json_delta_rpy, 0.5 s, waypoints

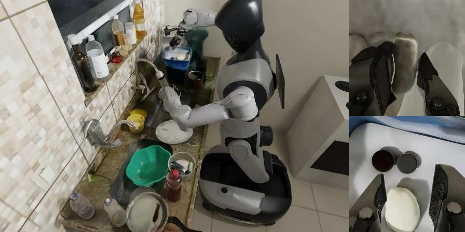R 505 -437 403, 44 19 -88, 41 -91 0, 41. L 398 -67 78, -9 -34 -94, -97 25 0, 19. Camera 136 983 1129, 17 -69 -71, -97 -25 1

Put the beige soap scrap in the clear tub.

{"right": {"position": {"x": -16.4, "y": 139.3, "z": -9.4}, "rotation": {"roll": -2.5, "pitch": 1.4, "yaw": 12.0}, "grip": 0.35}, "left": {"position": {"x": -33.3, "y": 119.5, "z": 147.7}, "rotation": {"roll": -2.5, "pitch": 2.6, "yaw": 22.6}, "grip": 0.00}}
